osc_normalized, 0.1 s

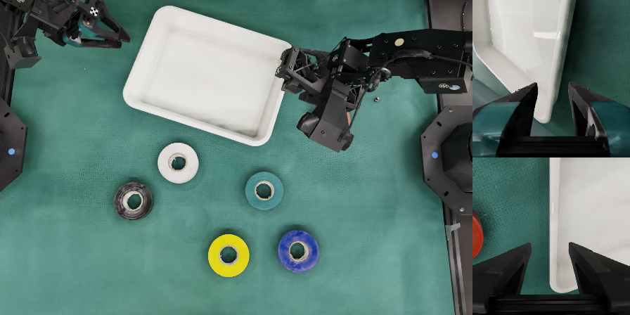R 112 -122 75, 12 37 -92, 27 88 39, 33. L 204 204 74, -14 -72 -68, 6 68 -73, 31. Camera -131 3 678, 19 -3 -98, 1 -100 3

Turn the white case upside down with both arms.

[-0.003, 0.002, 0.000, 0.000, 0.000, 0.000, 0.10, 0.002, -0.004, -0.005, 0.005, -0.009, -0.022, 0.12]
